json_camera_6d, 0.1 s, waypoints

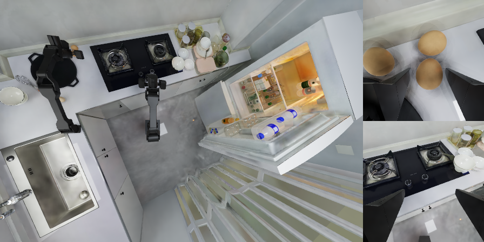R -216 -308 829, -19 -71 68, 97 -1 25, 86. L -905 -564 931, -24 -50 83, 96 -3 26, 59. Camera 1115, 26 -6 -96
{"right": {"position": [-0.216, -0.308, 0.829], "rotation": [0.172, -0.708, -0.685, 0.967, -0.010, 0.253], "gripper": 0.086}, "left": {"position": [-0.905, -0.564, 0.931], "rotation": [0.105, -0.868, -0.486, 0.964, -0.030, 0.263], "gripper": 0.059}}

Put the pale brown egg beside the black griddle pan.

{"right": {"position": [-0.216, -0.308, 0.829], "rotation": [0.173, -0.707, -0.685, 0.967, -0.009, 0.253], "gripper": 0.086}, "left": {"position": [-0.905, -0.564, 0.931], "rotation": [0.108, -0.867, -0.486, 0.965, -0.027, 0.261], "gripper": 0.057}}
